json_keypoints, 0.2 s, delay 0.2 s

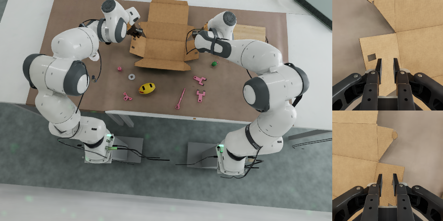R 620 -143 98, 31 30 -90, 16 -95 -26, 22. L 604 223 97, 24 -21 -95, -18 -97 17, 22. Camera -141 -8 1182, 26 1 -97, 8 -100 1
{"right": {"points": [583.4, -179.2, 205.8, 617.1, -123.1, 103.1, 623.8, -163.3, 92.0]}, "left": {"points": [576.0, 248.7, 210.9, 600.6, 203.1, 100.7, 608.0, 243.4, 93.5]}}

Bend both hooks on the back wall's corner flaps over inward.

{"right": {"points": [644.4, -208.5, 171.6, 687.8, -129.8, 89.3, 697.6, -166.2, 70.5]}, "left": {"points": [623.9, 282.8, 189.3, 661.4, 215.6, 94.8, 670.8, 254.1, 80.5]}}
